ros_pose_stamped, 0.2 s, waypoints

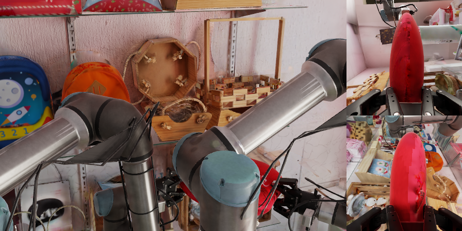R 344 -553 -122, 78 62 5, -6 0 100, 49. L 442 -328 -103, 14 -99 -3, 8 4 -100, 48. Camera -584 90 526, 89 -31 -34, -33 -95 0
right_pose: {position: {x: 0.3443, y: -0.5534, z: -0.1222}, orientation: {x: 0.289, y: 0.627, z: 0.646, w: 0.324}}
right_gripper: {position: 0.0487}
left_pose: {position: {x: 0.4422, y: -0.3276, z: -0.1031}, orientation: {x: -0.018, y: 0.718, z: -0.691, w: 0.079}}
left_gripper: {position: 0.0482}

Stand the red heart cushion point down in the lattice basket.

right_pose: {position: {x: 0.3443, y: -0.5537, z: -0.1225}, orientation: {x: 0.288, y: 0.628, z: 0.647, w: 0.324}}
right_gripper: {position: 0.0102}
left_pose: {position: {x: 0.4406, y: -0.3287, z: -0.1039}, orientation: {x: -0.018, y: 0.718, z: -0.692, w: 0.079}}
left_gripper: {position: 0.0079}
